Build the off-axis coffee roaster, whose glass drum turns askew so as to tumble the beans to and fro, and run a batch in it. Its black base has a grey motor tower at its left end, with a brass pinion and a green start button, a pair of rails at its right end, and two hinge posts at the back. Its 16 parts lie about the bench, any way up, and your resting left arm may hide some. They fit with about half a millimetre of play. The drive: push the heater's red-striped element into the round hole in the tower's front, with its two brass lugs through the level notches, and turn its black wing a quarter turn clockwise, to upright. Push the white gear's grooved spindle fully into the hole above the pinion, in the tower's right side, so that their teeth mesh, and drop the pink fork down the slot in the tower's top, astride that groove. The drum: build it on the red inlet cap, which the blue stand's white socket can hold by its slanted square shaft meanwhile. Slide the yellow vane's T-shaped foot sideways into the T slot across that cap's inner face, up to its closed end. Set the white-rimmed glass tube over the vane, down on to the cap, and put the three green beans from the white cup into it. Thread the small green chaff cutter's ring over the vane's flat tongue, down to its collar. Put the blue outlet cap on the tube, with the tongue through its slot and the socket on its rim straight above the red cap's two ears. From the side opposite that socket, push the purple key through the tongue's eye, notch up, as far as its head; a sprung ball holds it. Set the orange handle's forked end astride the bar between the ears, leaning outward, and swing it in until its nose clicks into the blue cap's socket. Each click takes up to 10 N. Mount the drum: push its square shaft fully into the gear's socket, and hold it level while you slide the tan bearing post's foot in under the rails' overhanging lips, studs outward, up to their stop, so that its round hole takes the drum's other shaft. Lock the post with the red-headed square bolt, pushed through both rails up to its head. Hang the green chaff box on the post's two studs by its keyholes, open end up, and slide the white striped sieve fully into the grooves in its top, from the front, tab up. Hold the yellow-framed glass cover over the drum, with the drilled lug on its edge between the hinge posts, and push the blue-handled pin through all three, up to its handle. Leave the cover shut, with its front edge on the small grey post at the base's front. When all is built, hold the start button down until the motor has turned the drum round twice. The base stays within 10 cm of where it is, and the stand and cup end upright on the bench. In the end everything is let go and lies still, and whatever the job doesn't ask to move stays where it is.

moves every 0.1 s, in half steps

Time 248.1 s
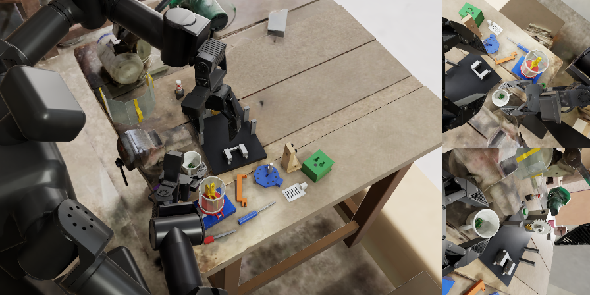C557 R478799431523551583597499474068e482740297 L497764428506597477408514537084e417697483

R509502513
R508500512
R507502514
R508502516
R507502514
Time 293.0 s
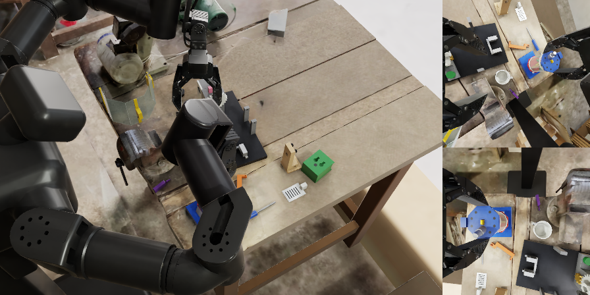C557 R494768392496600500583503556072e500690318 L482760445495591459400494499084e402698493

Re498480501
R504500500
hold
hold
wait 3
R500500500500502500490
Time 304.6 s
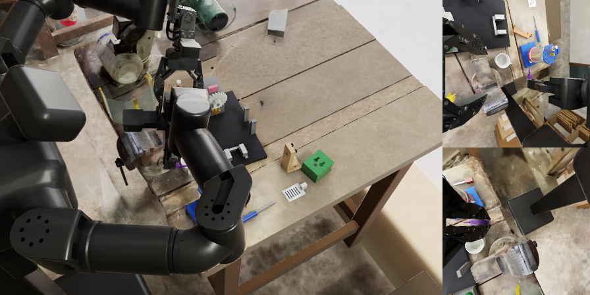C557 R464769409481598497490501599010e500690329 L468760449488582444404477487084e392700497

R525450501500536500491
R526456503502536499491
R526468503502536499491
R526474503500536500491e500502487 Le504488498
R525486501500536500491e501508488 Le504488498
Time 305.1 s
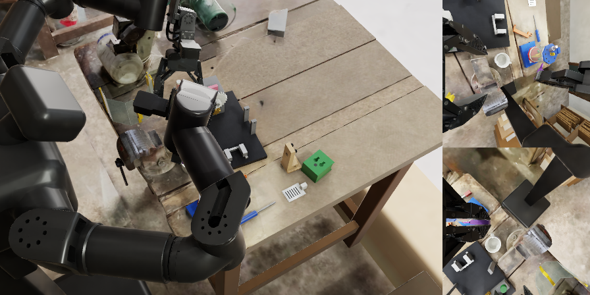C557 R471760408480598503527502596010e500687324 L468761448488582444404477487084e392700497

R521494501500536500491 L502498504
R520498499500536500491 L503496501
R521496501500536500491
R522498500501536502491
R522498500501534502491
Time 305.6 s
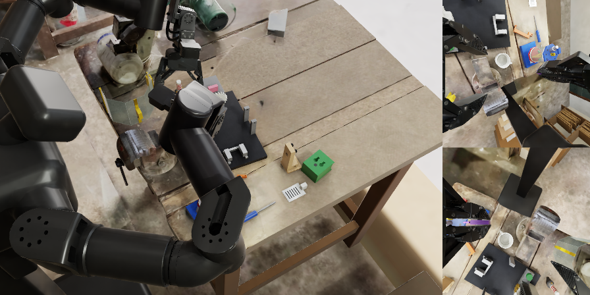C557 R477760408482598509558503582010e500688323 L468760449488582444404477487084e392699497

R522498500499536503491
R521496503498536501491
R523500502500536500491
R522502500501536502491
R512502501501520502491
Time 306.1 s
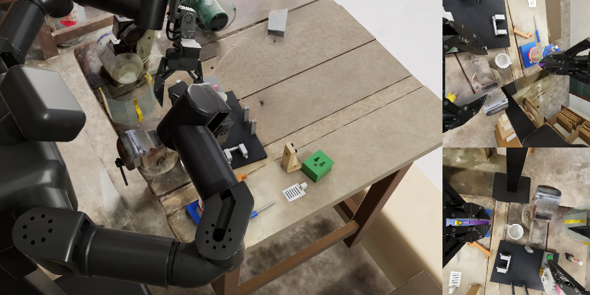C557 R484760407485598513580504559010e501692323 L468760449488582444404477487084e392699497

R505506502501508502491
R505510497
R506512495501504502491
R506510495
R504510494500504500491e498486492
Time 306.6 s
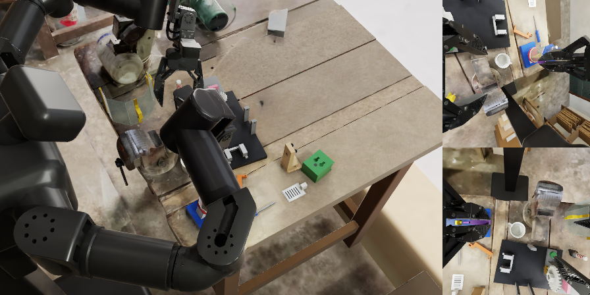C557 R485763406485598514583505556010e501694322 L468760449488582444404477487084e392699497

R504510496e498482492
R512506496501504497491
R505502497
Le504490498
Le504490498
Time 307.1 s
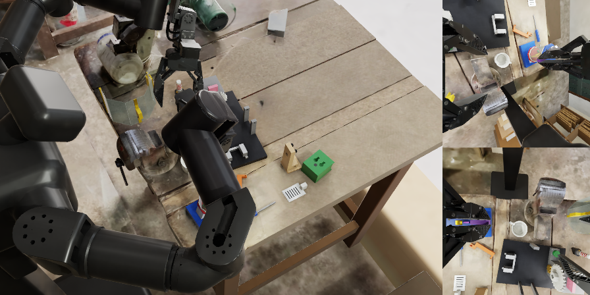C557 R486765405486598514584504554010e500693321 L468760448488582444404477487084e392698497

hold
hold
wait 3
R502502499501500502491
R501504497504498503491
R503504496
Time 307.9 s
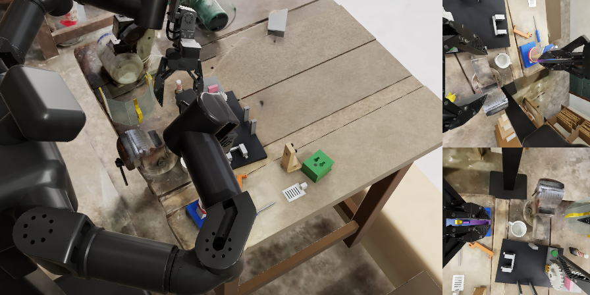C557 R486765405485598516583504555010e500693319 L468760449488582444404477487084e392697497

R503504492
R502502495e498484492
R502502495e497482495
R504502494
R504504496
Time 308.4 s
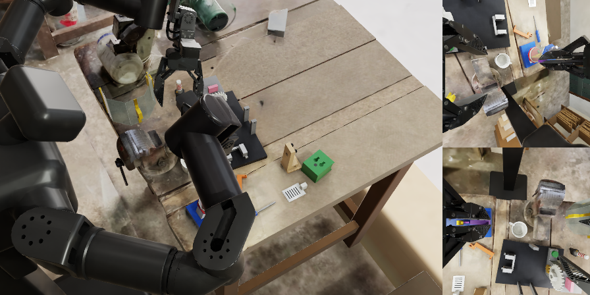C557 R486765404485597516583504555010e500691318 L468760449488582444404477487084e392697497

R504504498
R505502497
R504502496
R504502496e498482496
R503502496e497480495
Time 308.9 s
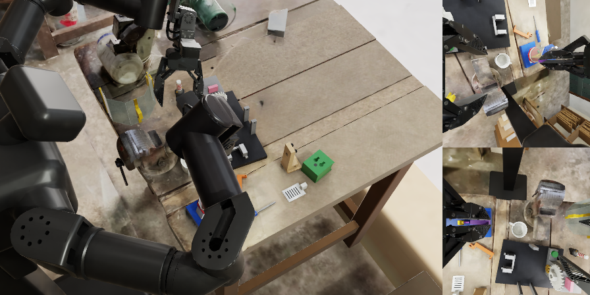C557 R486765404484597517583504556010e500690317 L468760449488582444404477487084e392697497

R506502495
R504502496
R503502496
R504502498
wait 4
R500502500
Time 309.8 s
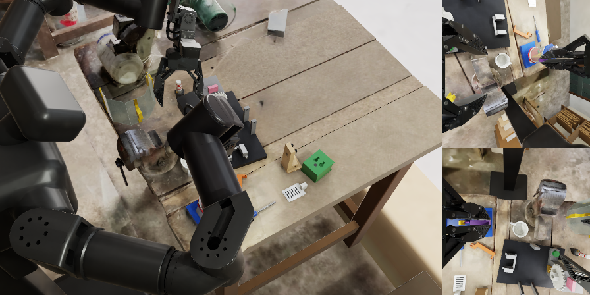C557 R487765404485597516583504555010e500688317 L468760449488582444404477487084e392697497

R499502503501500502491
R498500501
hold
R499502498
hold
R499502498
R501502497
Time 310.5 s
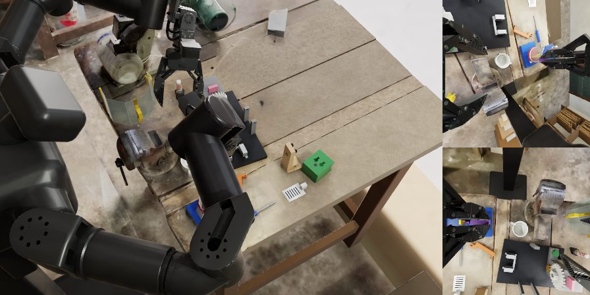C557 R487765404484597517583504555010e499688316 L468760449488582444404477487084e392697497

Re497486499
R500500496e497484499
R502502495
R502502495
R501502497
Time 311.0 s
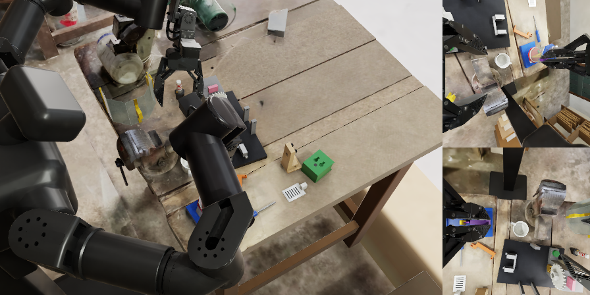C557 R487765403484597517583504555010e499687316 L468760449488582444404477487084e392697497

hold
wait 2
R502502495
R504502491
R507502487
R507502487
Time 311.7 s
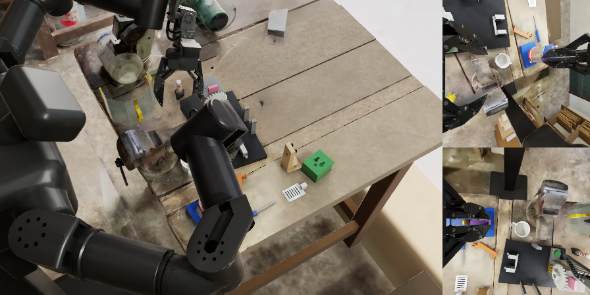C557 R488765402484597517583504556010e499687314 L468760449488582444404477487084e392697497

R507502487
R509502487
R509502487
R507502487
R506502490
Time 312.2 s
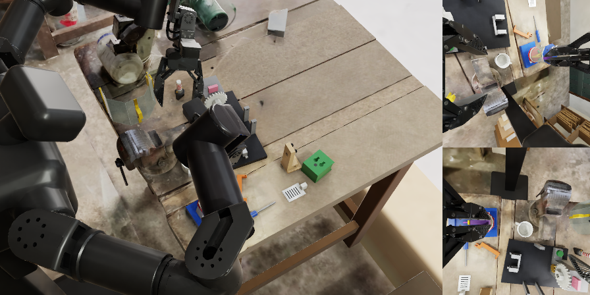C557 R490765399484597517583504556010e498686311 L468760449488582444404477487084e392697497

R505502493
R504502494
R504502494
R504502496
R504502496
R503502496
R503502496
R503502496
R504502496
R504502496
R503502496
R503502496
R504502496
R504502496
R503502496
R500502500
R501502502
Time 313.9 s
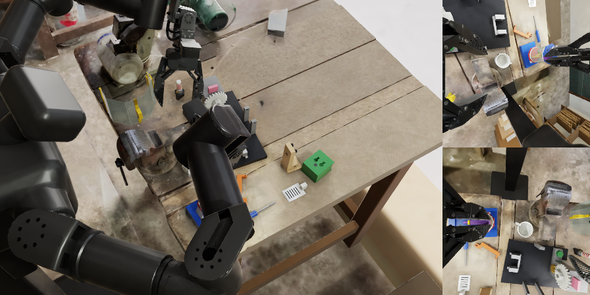C557 R490765399484597517583504556010e498686311 L468760449488582444404477487084e392697497

R499500503
R498500501500500500517
R500500500500500500517
R500500500500500500514
R498500501501500502505
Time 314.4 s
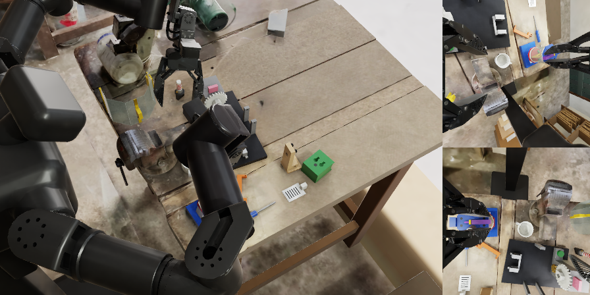C557 R490765399484597516583504556025e498686311 L468760449488582444404477487084e392697497

hold
hold
hold
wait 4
R503488501 L520514483501502497460
R504478498 L541528466502504495460
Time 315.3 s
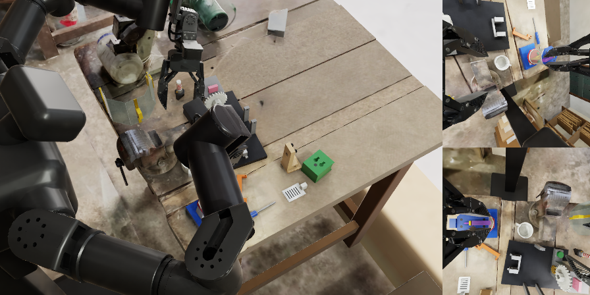C557 R489765399483597516583505556025e498687311 L470761448489583445403478487077e393698496

R506472499 L546538454500506496460
R506480499 L529526469499504498479
R512476492501504497500 L529526469501504497491
R516468483502508499500 L541532466501504493500
R520462481502510499500 L546536454501508493500
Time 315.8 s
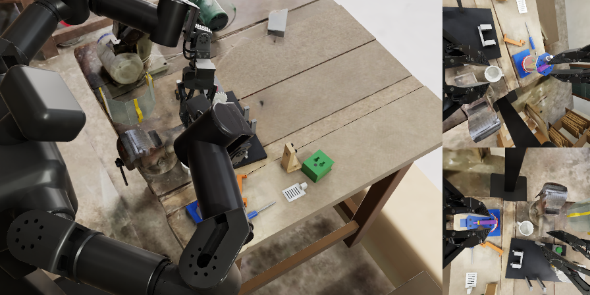C557 R492758396483597518585505553025e497684307 L482769438491584446402484491037e404701491

R514474488502506499500 L528526470
R519486479504512498500 L528526468501504497500
R528492466504520500500 L541532466502504495500
R533492459505522502500 L546538454501506493500e544536467
R520494474503514501500 L528526468e527530478
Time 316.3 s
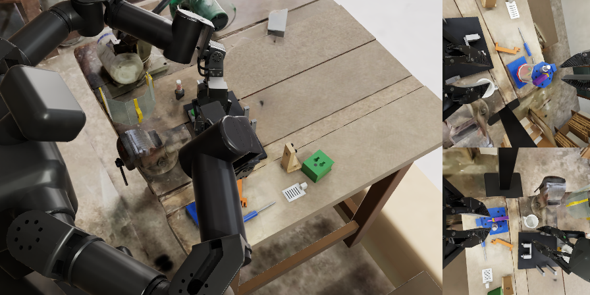C557 R498755390485596522591504542025e494685299 L491775431494585448401489494037e413706486

R520504474503516501500 L528528466499502498500
R528512468504520500500 L542532463500504496500
R532518457503524501500 L545538452499506494500
R518512473501514502500 L528528468
R518518473503514501500 L528528470501504497500
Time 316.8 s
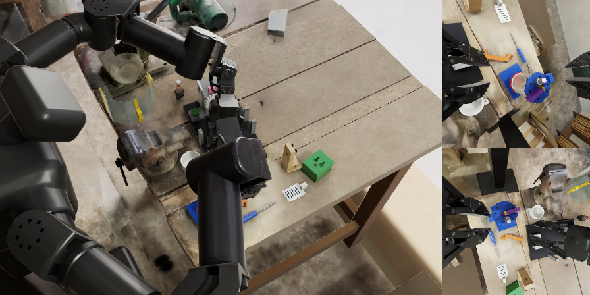C557 R504758382489596527597504526025e491688291 L501782422496585448400494498037e422711478

R528526466504520500500 L541532466502504495500
R528530459504522503500 L541536457502504495500
R518522473504516503500 L526528467
R507510487501508502500 L518528473499504498500
L515528477
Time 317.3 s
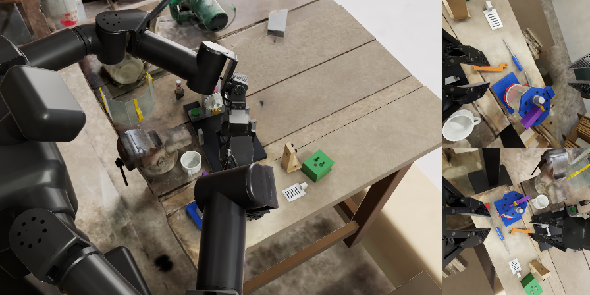C557 R509763376492595531599504513025e488692284 L509788415498586449400498501037e428714469

L512530478
L509524482502500499500
L506520486
L504516489
L504514491500502500500e504518487
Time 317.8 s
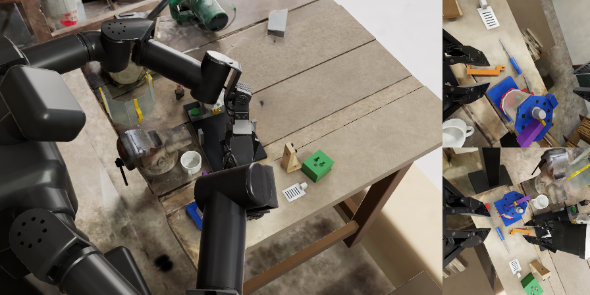C557 R509763376492595531599504513025e488692284 L512793411499586450400499501037e431717464

L504514491e503518487
L504514485
L503514487
L501508493
L501504497
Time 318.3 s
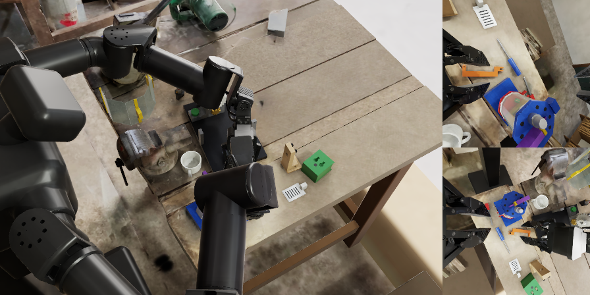C557 R509762376492595531599504513025e488692284 L513795409498586449400499502037e432720462

hold
hold
L497502499
L497502499
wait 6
L499512494501500497500
L499522489
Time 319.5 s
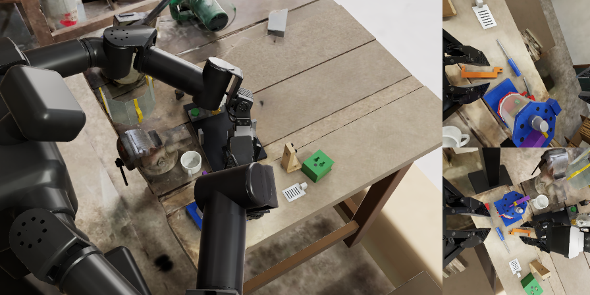C557 R509762376492595531599504513025e488692284 L513796408500586450400500501037e432720461

L496524488
L499520489
L500512491
L501510493
L501512493
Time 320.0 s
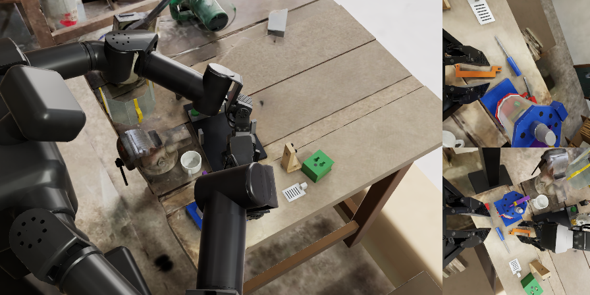C557 R509762376492595531599504513025e488692284 L513800406499586450400500502037e432722460

L500514491
L500516491
L499510494
L498504496499502498463
L501502497499502498463
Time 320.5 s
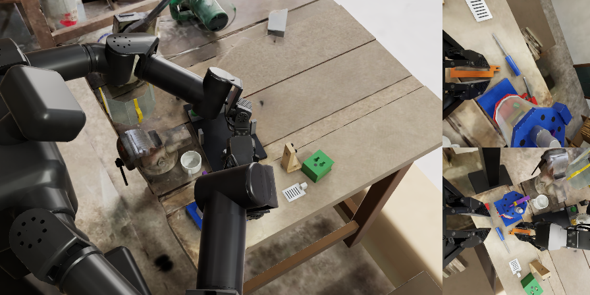C557 R509762376492595531599504513025e488692284 L513802405499586449400501502027e433723459

L501502502500500500474
L500502500500498500488
L500502500500500500488
L500502500500500500487
hold
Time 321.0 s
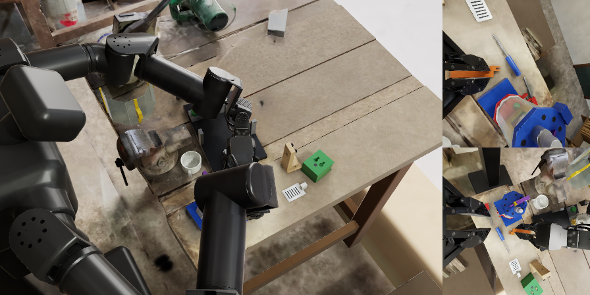C557 R509762376492595531599504513025e488692284 L513802405500586449400501502014e432723459

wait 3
L500484500
L500468500
L503444505495492503490
L505430511489484505490
L506440517486478507490
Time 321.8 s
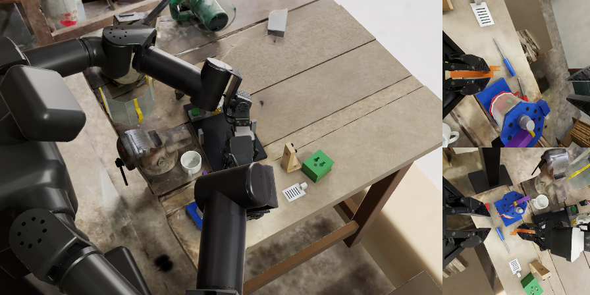C557 R509762376492595531599504513025e488692284 L513793406500583445400496494014e431720463

L507456519483472511490
L505468520479470513490
L505472518479470513490
L503474519479468513490
L504472516479468511490
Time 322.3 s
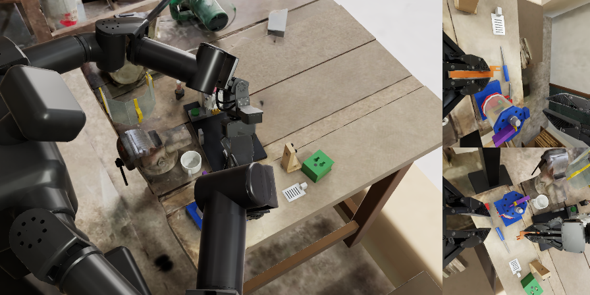C557 R509762376492595531599504513025e488692285 L514785410509573432407482468014e426721470

R498494514501486493500 L503474519479470513490
R497488526501470484500 L503476519478470514490
R490488530500464482500 L504474516479470511490e473524518
R489490528501466484500 L503474519479470513490
R492488529501466484500 L501472515478470514490
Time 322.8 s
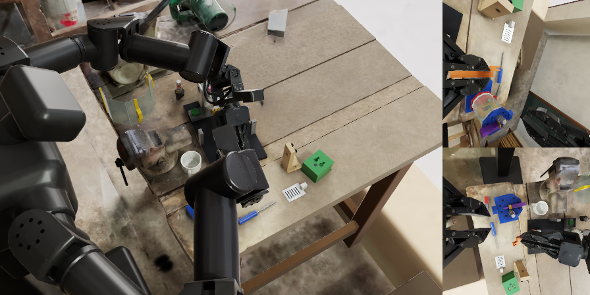C557 R509759382497595530592491538025e489690286 L514779414520561424422463449014e420725475

R492488529501466484500 L502474517479468513490
R490488530501466484500 L503474519479468511490
R492490529501466484500 L503474519477470512490
R492490529501466484500 L503476519478470514490
R491490527501468484500 L503474519479470513490
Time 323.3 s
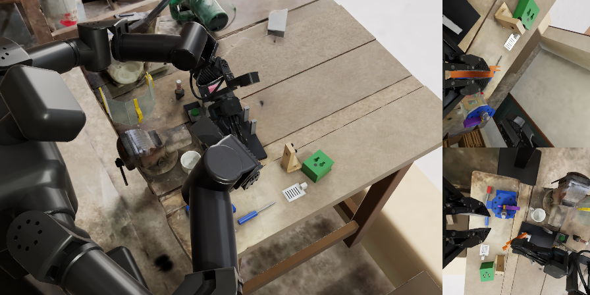C557 R508755389502595531576478561025e490688288 L515774418534551421442446439014e414730478

R492488529501468484500 L503474519479470511490
R492488529501466484500 L503474519477468512490
R494488528501466484500 L503476519478468514490
R496488527501468484500 L501476520478470514490
R497488529500468482500 L501476520479470513490
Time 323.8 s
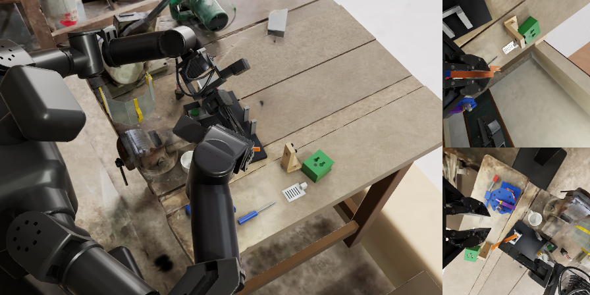C557 R507751397507594534549467580025e491687291 L516767422551542425467429438014e406738479

R497488529500468482500 L501478520479468513490e468552480
R495488530501466484500 L502478517477468512490e468554476
R497488529501466484500 L502478513474470511490
R497490529501468484500 L501480515478470514490
R497488529499468485500 L500480518478470514490
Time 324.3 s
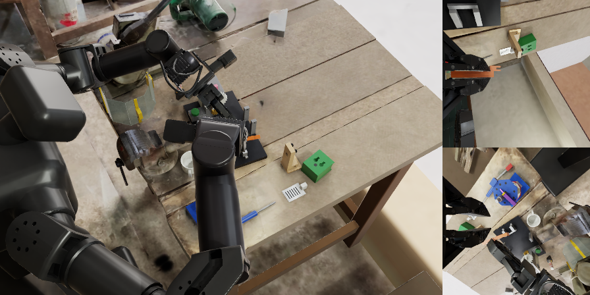C557 R505747406511592538513460591025e493685295 L517760427568536436496415448014e397750474

R497488529501468484500 L501478515479470511490
R498488528500468482500e510504520 L501480515479470513490
R497488529501468484500e511504521 L500478513478470514490
R494488532502466486500 L500478513477470512490
R497488533501466484500 L498486505486482507490
